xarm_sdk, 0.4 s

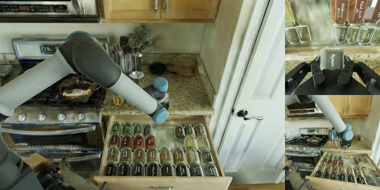R 770 -227 59, 29 18 -94, -50 87 2, 62. Camera -99 -640 917, 68 40 -61, 51 -86 0
arm.set_servo_cartesian([769.8, -226.8, 58.6, 178.9, 19.9, -150.5])
arm.set_gripper_position(620)

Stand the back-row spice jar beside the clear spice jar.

arm.set_servo_cartesian([792.5, -158.4, 80.0, 179.4, 62.4, -150.6])
arm.set_gripper_position(218)
